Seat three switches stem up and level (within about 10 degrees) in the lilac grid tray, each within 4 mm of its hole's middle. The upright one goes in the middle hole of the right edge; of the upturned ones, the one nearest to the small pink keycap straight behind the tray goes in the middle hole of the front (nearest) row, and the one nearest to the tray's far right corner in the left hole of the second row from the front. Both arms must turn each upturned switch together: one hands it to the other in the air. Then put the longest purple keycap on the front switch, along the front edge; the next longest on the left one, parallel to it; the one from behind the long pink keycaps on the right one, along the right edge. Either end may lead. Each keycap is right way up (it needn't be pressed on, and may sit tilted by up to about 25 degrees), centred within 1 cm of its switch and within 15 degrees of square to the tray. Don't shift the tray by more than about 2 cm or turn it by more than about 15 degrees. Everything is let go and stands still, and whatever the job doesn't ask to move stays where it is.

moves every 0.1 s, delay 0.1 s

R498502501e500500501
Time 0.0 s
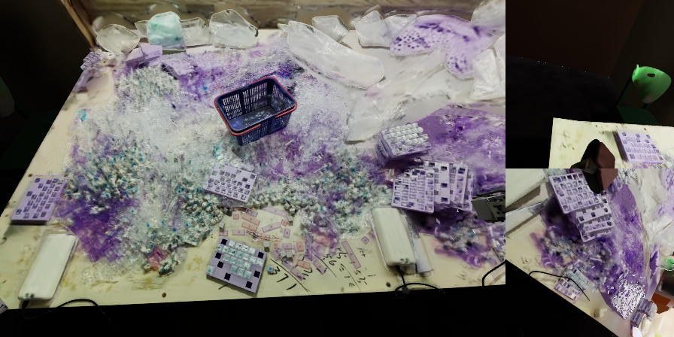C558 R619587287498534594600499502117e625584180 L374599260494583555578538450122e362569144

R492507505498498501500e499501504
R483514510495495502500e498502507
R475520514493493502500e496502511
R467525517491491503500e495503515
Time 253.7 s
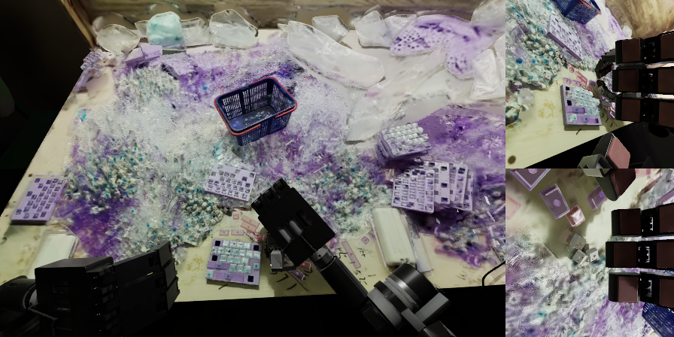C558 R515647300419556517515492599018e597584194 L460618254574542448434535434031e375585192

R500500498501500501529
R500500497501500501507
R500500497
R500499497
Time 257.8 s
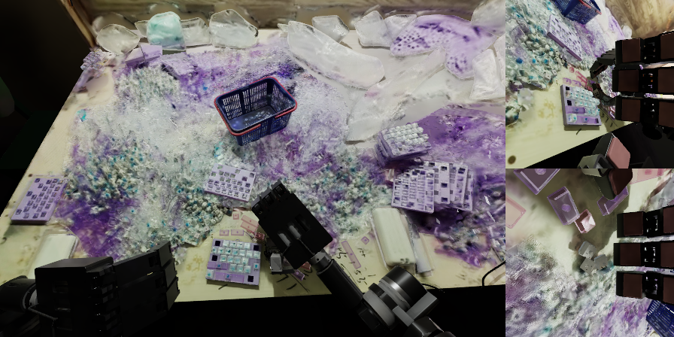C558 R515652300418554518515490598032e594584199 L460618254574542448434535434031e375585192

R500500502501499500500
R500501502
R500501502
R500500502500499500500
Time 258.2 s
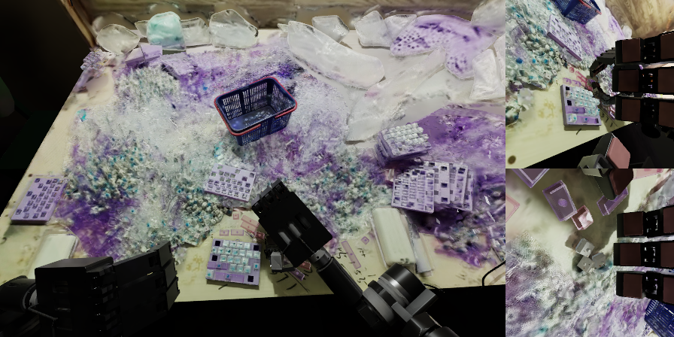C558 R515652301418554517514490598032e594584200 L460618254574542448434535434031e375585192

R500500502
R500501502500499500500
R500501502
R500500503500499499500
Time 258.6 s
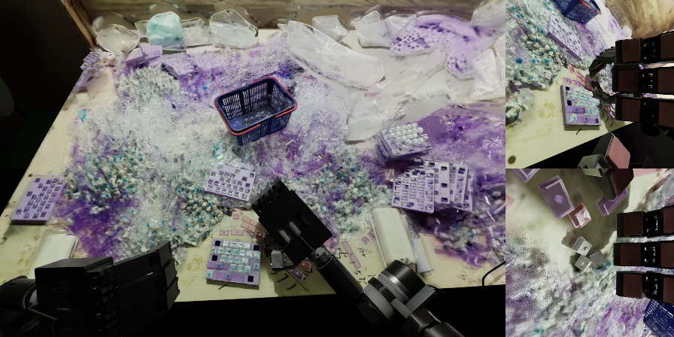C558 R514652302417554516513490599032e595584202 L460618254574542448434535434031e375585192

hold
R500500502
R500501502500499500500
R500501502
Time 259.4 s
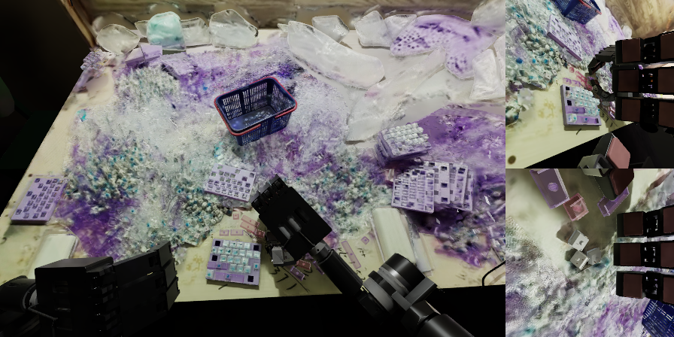C558 R514652303417554514510490599032e595584204 L460618254574542448434535434031e375585192

R501502501
hold
R500500500
hold
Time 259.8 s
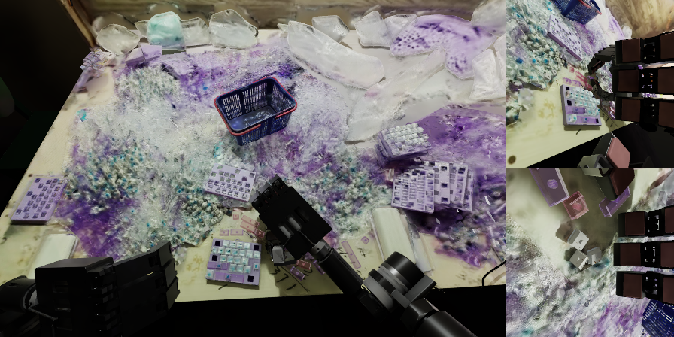C558 R514652304417554513510490599032e595584205 L460618254574542448434535434031e375585192

hold
hold
R500501500500500500486
R500501500500500500486
hold
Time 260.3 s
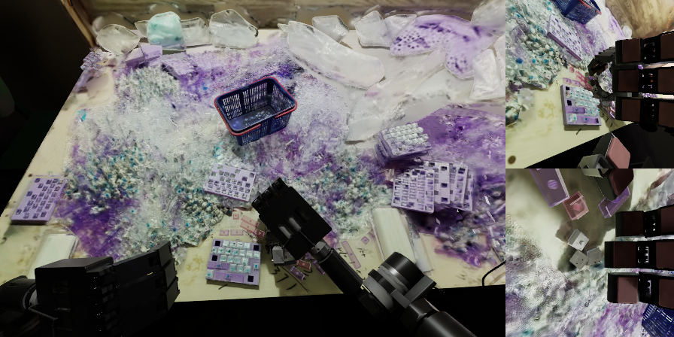C558 R514652304417554513510490599018e595584205 L460618254574542448434535434031e375585192

hold
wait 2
R500498501
R500496501
R500488500
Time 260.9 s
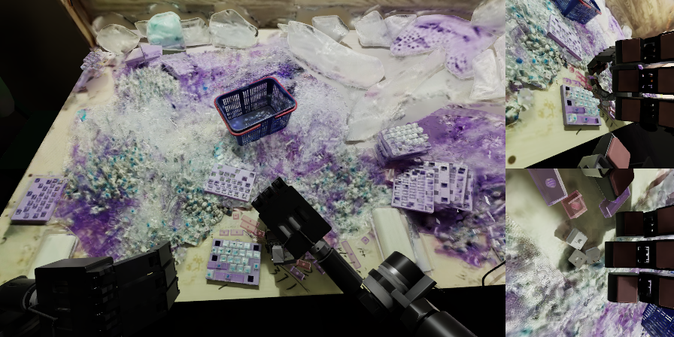C558 R514652304417554514510490599018e596584205 L460618254574542448434535434031e375585192

R500481499
R501489499
R501498499
hold
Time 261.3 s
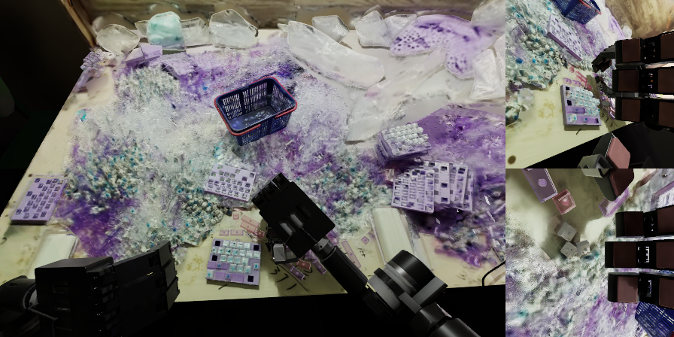C558 R514647304417554514510490599018e598585201 L460618254574542448434535434031e375585192

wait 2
R491493500503496500500e501500505
R470476497509486501500e503500517
R450460488515473501500e507499531
R442458471520462498500e510497542
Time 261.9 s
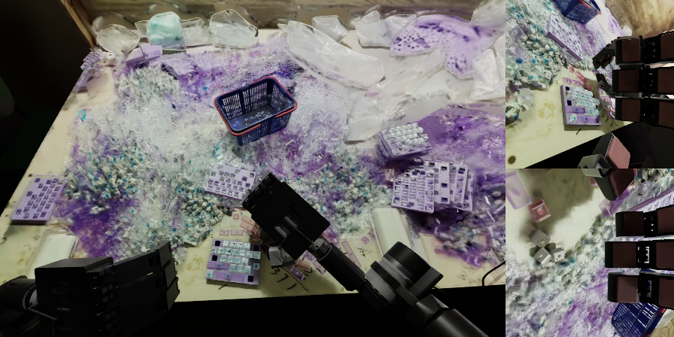C558 R505639301415552504493481598018e599585206 L460618254574542448434535434031e375585192

R450472452520455494500e512494550
R471495441517452488500e513490554
R501517443514454482500e513486553
R526530454510460479500e513485546
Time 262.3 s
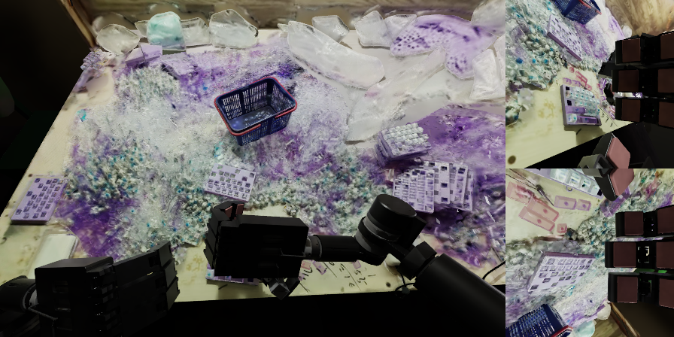C558 R488632277434565463430464562018e604582226 L460618254574542448434535434031e375585192

R536530471507471481500e510486536
R527520487504484488500e506491521
R511507497502494496500e501496508
hold
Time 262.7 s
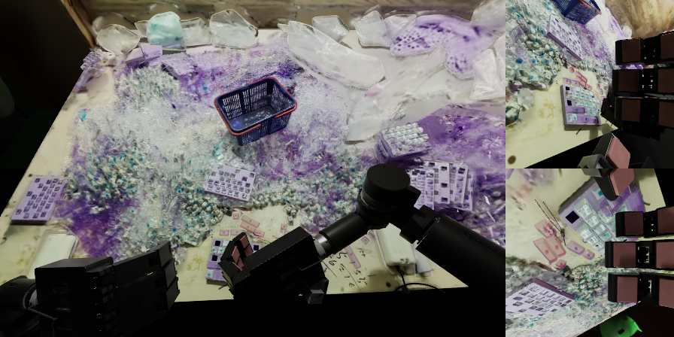C558 R500643266467580451406479528018e608577240 L460618254574542448434535434031e375585192

hold
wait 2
R500501500
R501502500501499500500
R501502500
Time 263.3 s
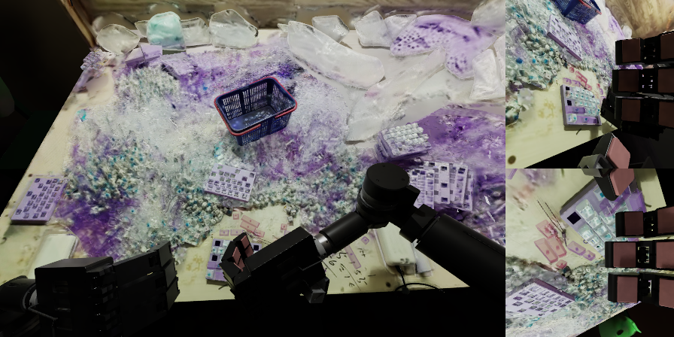C558 R500643266467581451406479527018e607577240 L460618254574542448434535434031e375585192

R501502501501499499500
R501502501
R500502500501499500500e492501496
R500502500502499500500e492501495
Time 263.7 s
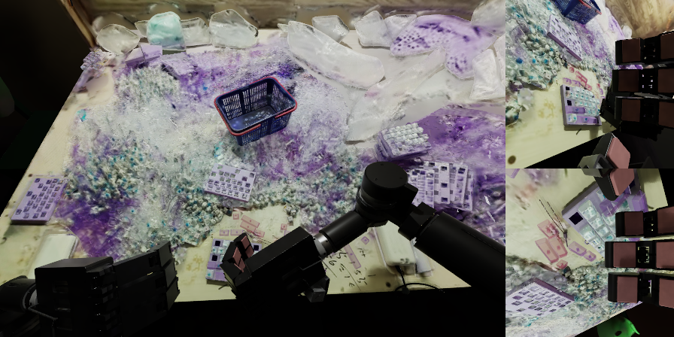C558 R501644267469582452406479525018e607576240 L460618254574542448434535434031e375585192

R500501500
R501502499
R500503500
R500503500
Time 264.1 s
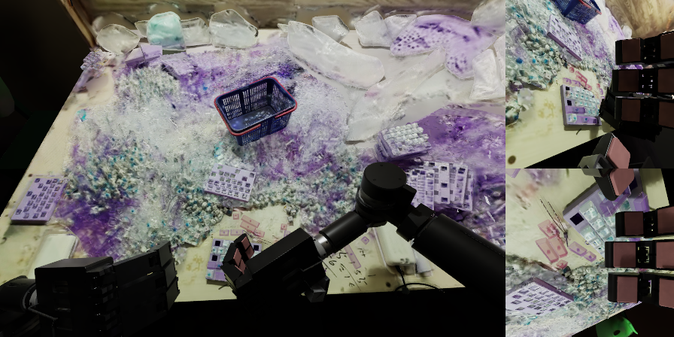C558 R501645267469583453405479524018e605577239 L460618254574542448434535434031e375585192

hold
R500501500
R500502500
hold
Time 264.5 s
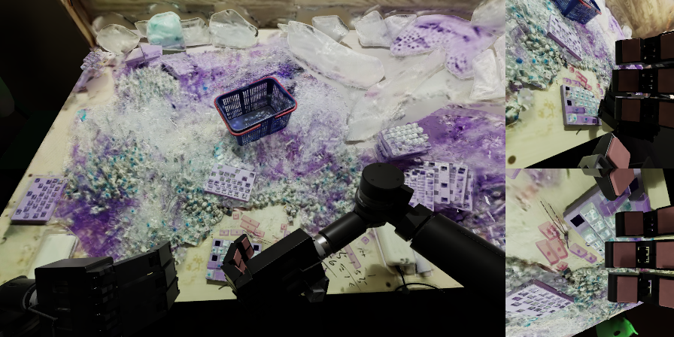C558 R501645267469583453405479524018e604577239 L460618254574542448434535434031e375585192

hold
hold
hold
R500500500500499500513
R500500500500499500513
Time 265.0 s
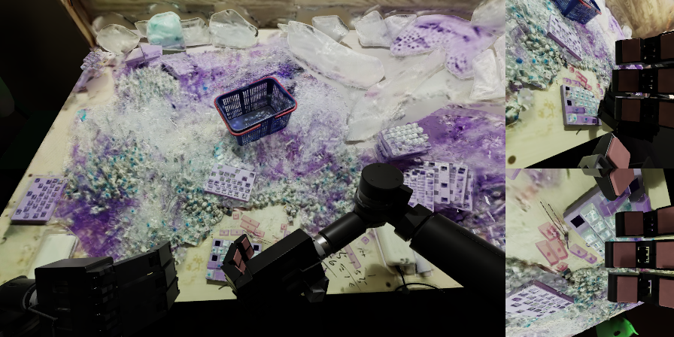C558 R501646266469583453405479524023e604577240 L460618254574542448434535434031e375585192

hold
hold
hold
hold
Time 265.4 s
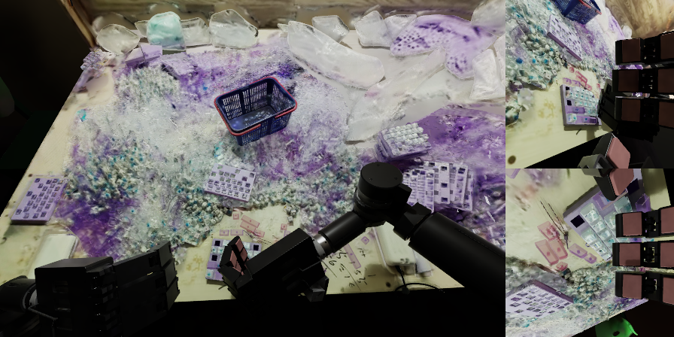C558 R501646267469583453405479524030e604576240 L460618254574542448434535434031e375585192

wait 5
R501498500
R501495500
R503491500
R505488500
R506488500500500500506
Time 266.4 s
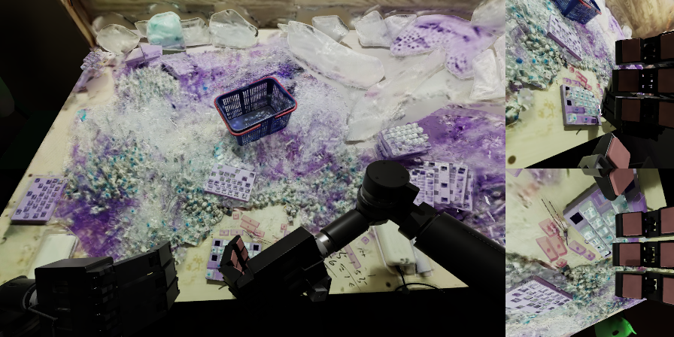C558 R502642266470582452405479524030e607577239 L460618254574542448434535434031e375585192

R506489500500500500506
R504492500500501500486
R502495500500501500485
R501498500
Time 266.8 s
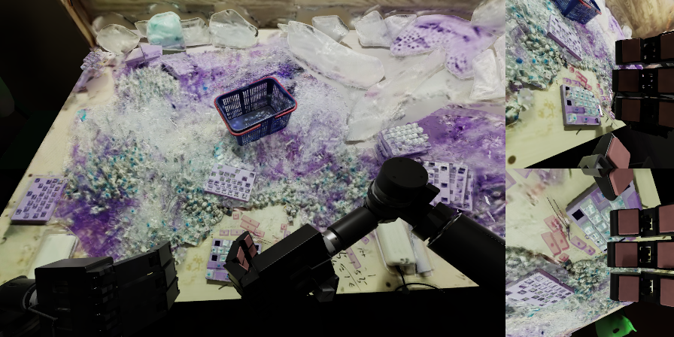C558 R504638266469582452405479524021e611578238 L460618254574542448434535434031e375585192

hold
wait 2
R500500501e500500500
R498500505498504500500e502500500
R495500510496508499500e504501499
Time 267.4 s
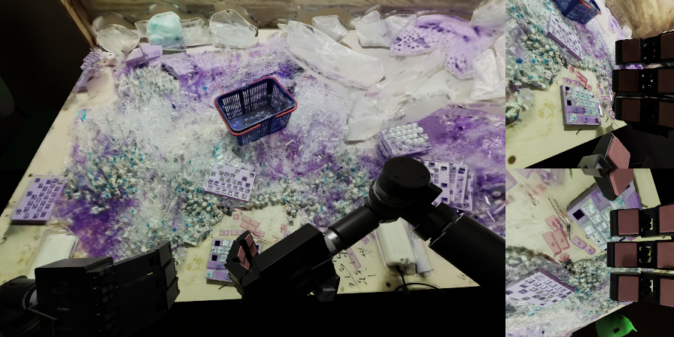C558 R504638267468582452406479526020e612578238 L460618254574542448434535434031e375585192

R494501513495511498500e505501498
R493501516493514499500e506502497
R494502518490516499500e506502497
R495503520488518498500e508502496
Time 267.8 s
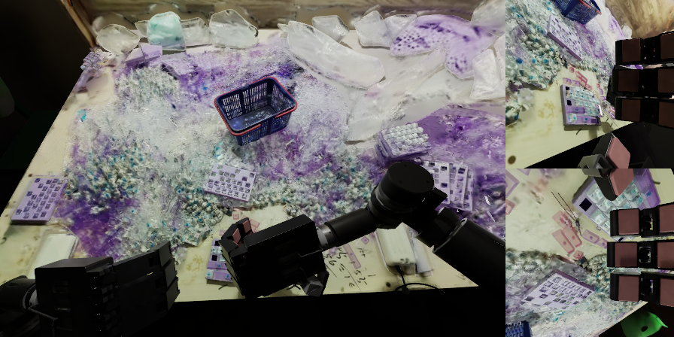C558 R501638274461578451412485546020e614578237 L460618254574542448434535434031e375585192

R496503520488520499500e509502495
R499504518487520499500e510502495
R502506516485520499500e509502496
R504507515484520500500e509501495
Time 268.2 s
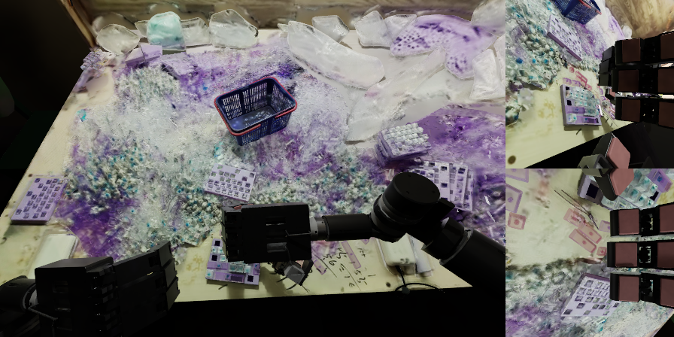C558 R499640283447568450431500573020e618579235 L460618254574542448434535434031e375585192

R507509512484519500500e509501495
R508510510485518500500e509501496
R509510507487516500500e508501496
R509509505488514500500e507501496
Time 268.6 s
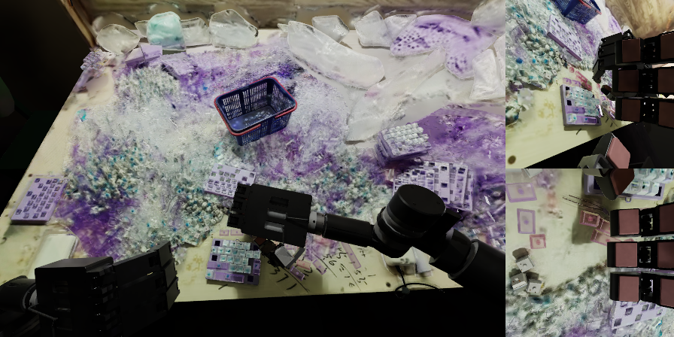C558 R502644288432557453456520587020e622580233 L460618254574542448434535434031e375585192

R508508503490511500500e505501497
R506507501493508500500e504500498
R503504500496505500500e502500499
Re501500499
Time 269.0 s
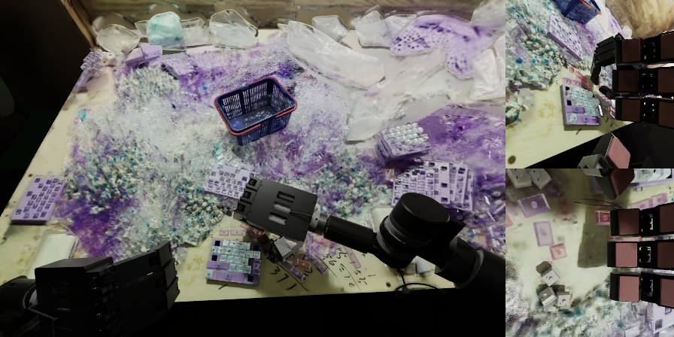C558 R505647290425551457470532590020e624580232 L460618254574542448434535434031e375585192

hold
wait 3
R500501500
R500502500
R500502500
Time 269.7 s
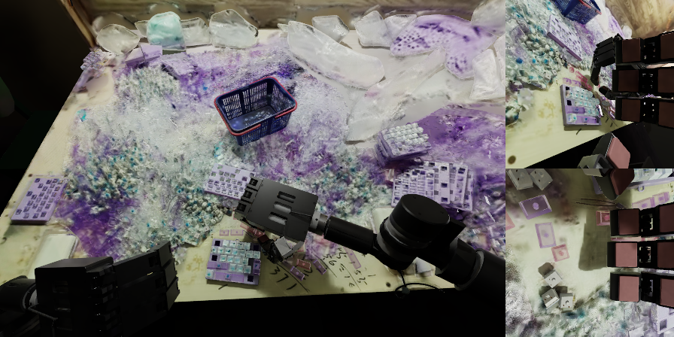C558 R505647290425550457470533590020e624580231 L460618254574542448434535434031e375585192

R500502500
R500503500e493505490
R500503500e491505488
R500503500
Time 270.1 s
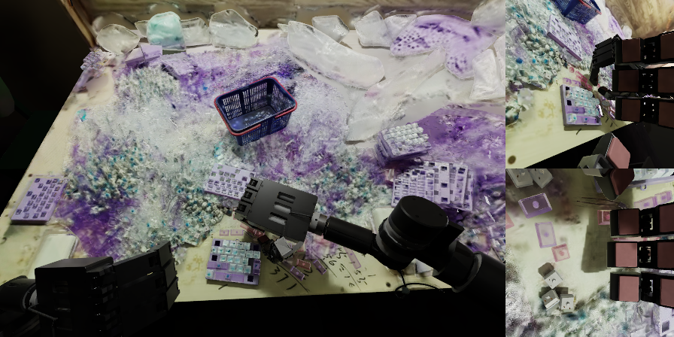C558 R505648290425550457470533590020e623581229 L460618254574542448434535434031e375585192

R500502500
R499502499
R499503499
R500503500e493503492
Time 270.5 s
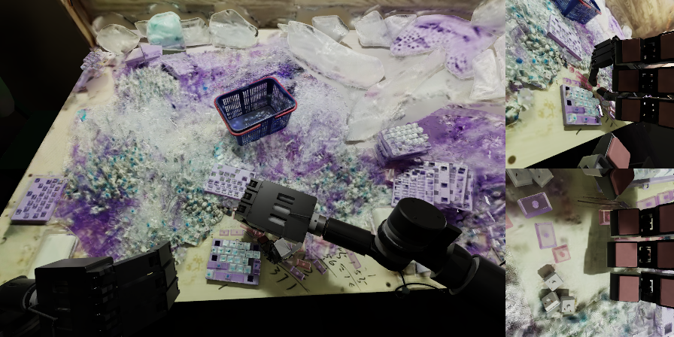C558 R505649290425551457470532590020e621582228 L460618254574542448434535434031e375585192

R500502500e492503491
R500502500
R500502500
R500502500
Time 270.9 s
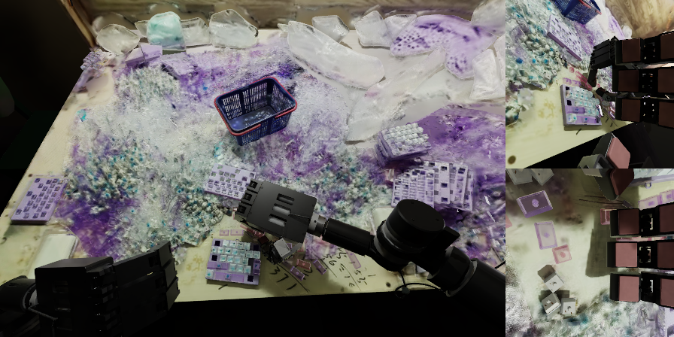C558 R505650290425550457470532590020e619583225 L460618254574542448434535434031e375585192

R500502500
R500502500
R499502499
R499502499
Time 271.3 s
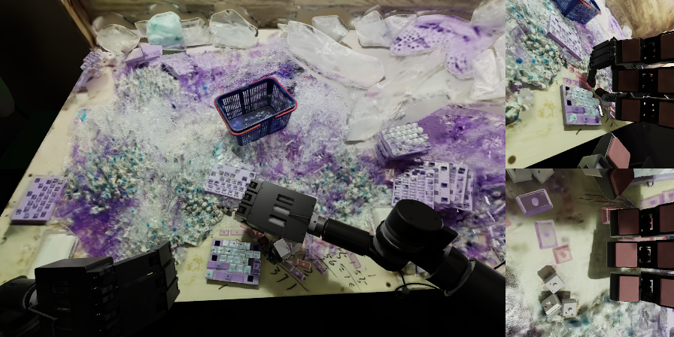C558 R505651290425550457470532590020e618583225 L460618254574542448434535434031e375585192

R500502500
R500502500e494502495
Re495502495
hold
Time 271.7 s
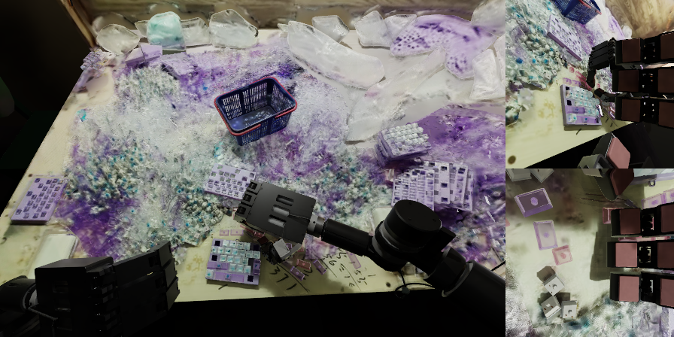C558 R505652290425550457470532590020e617583224 L460618254574542448434535434031e375585192

hold
hold
hold
hold
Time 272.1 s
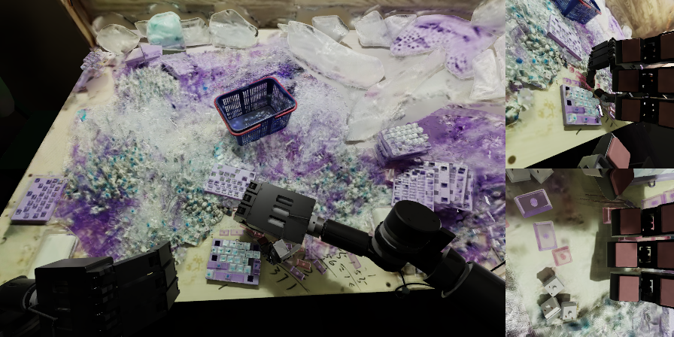C558 R505652290425550457470533590020e617583223 L460618254574542448434535434031e375585192

R504501499
R507501498
R505500498
R504500498
R506501498
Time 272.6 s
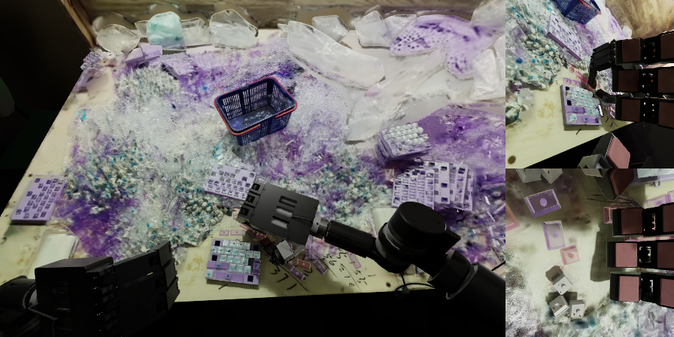C558 R507652289425550457470533590020e618583223 L460618254574542448434535434031e375585192

R506501498
R503500499
hold
R500498500
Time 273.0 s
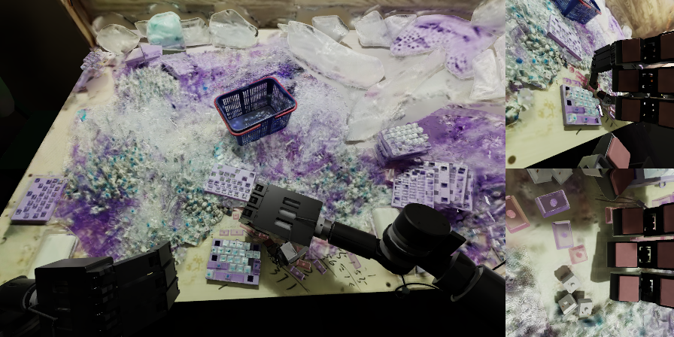C558 R509652288425550457470533590020e620584222 L460618254574542448434535434031e375585192

R500496500
R500493500
R500490500
R500490500
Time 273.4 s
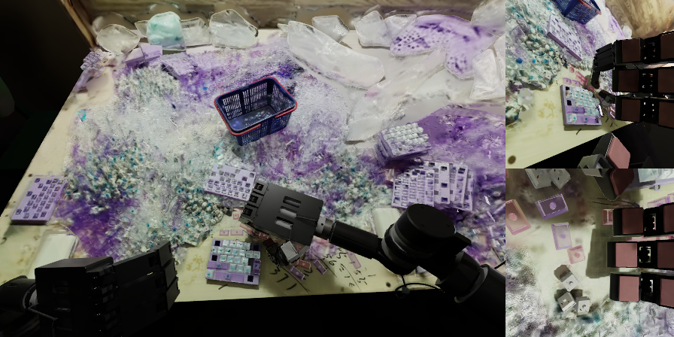C558 R509650288425550457471533590020e622583222 L460618254574542448434535434031e375585192

R500490501
R500494501
Re497501496
Re496502495
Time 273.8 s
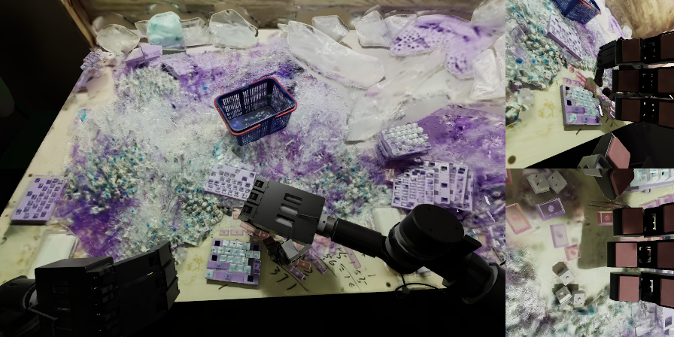C558 R509647288425550457470533590020e624583224 L460618254574542448434535434031e375585192

hold
hold
hold
hold
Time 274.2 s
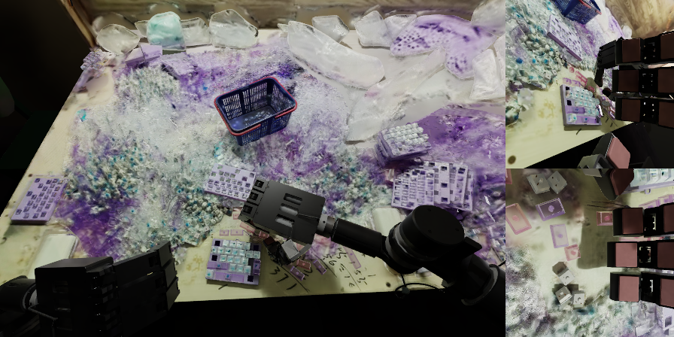C558 R509647288425550457470533590020e624583223 L460618254574542448434535434031e375585192

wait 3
R498498498501501500500e500501497
R492494493504503500500e500503491
R487489485507505500500e501504483
R484484476507507500500e502505477
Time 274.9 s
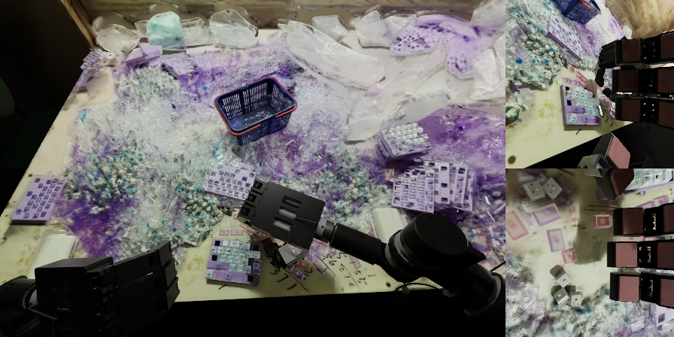C558 R506645287424553463474528592020e624584220 L460618254574542448434535434031e375585192

R485481468507508499500e502505473
R488479462506508498500e502505471
R492480460504508498500e502504471
R497484460500507498500e501503473
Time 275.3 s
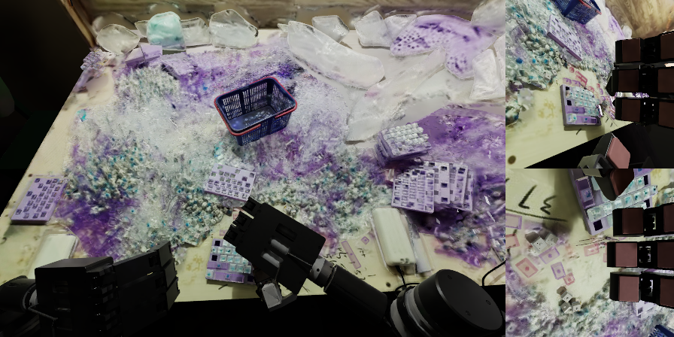C558 R502636273421558479487518598020e625586209 L460618254574542448434535434031e375585192

R500486467501505497500e501501479
R500492479499503499500e501501488
R500497492e500500496
hold
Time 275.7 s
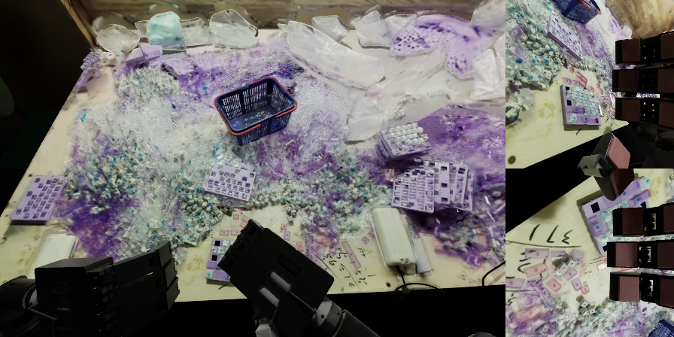C558 R502631262422561485494517598020e626586201 L460618254574542448434535434031e375585192

hold
hold
hold
hold
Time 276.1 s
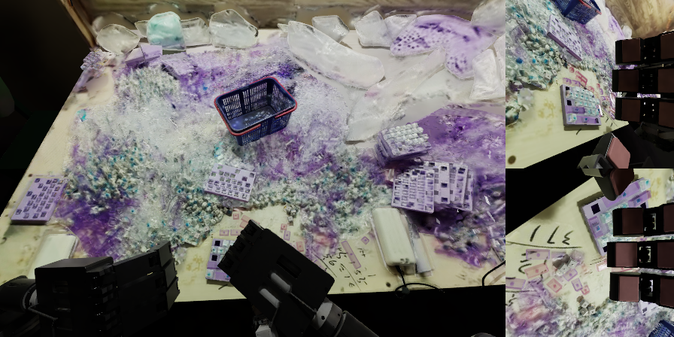C558 R502631262422561484494518598020e626586201 L460618254574542448434535434031e375585192

hold
hold
hold
hold
